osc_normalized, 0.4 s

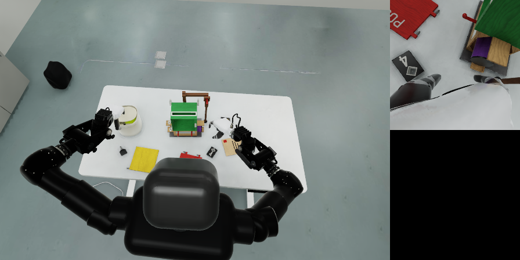R 472 -109 27, -6 57 -82, 92 35 18, 51, tips -25 128 204, -31 191 213, -39 127 163, -60 130 156, -82 134 150. L 454 340 147, -3 -12 -99, 100 0 -3, 77, tips 27 98 188, 26 206 194, 37 127 148, 58 132 141, 79 136 135. Camera -81 -48 1099, 47 2 -88, 4 -100 -1

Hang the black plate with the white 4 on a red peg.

[-0.173, -0.055, -0.050, -0.205, 0.012, 0.404, -0.23, 0.000, 0.000, 0.000, 0.000, 0.000, 0.000, 0.000, 0.000, 0.000, 0.000, 0.000, 0.000, 0.000, 0.000, 0.000, 0.000, 0.000, 0.000, 0.000, 0.000, 0.000, -0.76, 0.000, 0.000, 0.000, 0.000, 0.000, 0.000, 0.000, 0.000, 0.000, 0.000, 0.000, 0.000, 0.000, 0.000, 0.000]
